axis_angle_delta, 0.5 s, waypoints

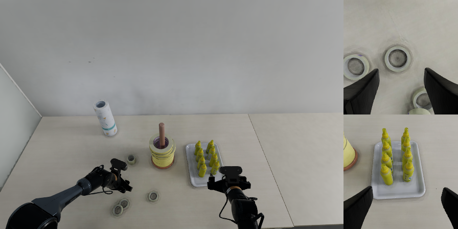R 217 -303 204, 76 -5 -65, -4 -100 3, 99. L 254 163 62, 24 -11 -96, -42 -91 0, 62. Camera -92 -54 963, 66 -4 -75, -4 -100 2

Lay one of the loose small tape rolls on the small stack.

right position: 0.0 0.0 0.0; rotation: 0.15 0.73 0.67 0.1; gripper: 10.0
left position: 0.5 0.2 -0.1; rotation: 0.07 -0.78 0.62 1.0; gripper: 6.3
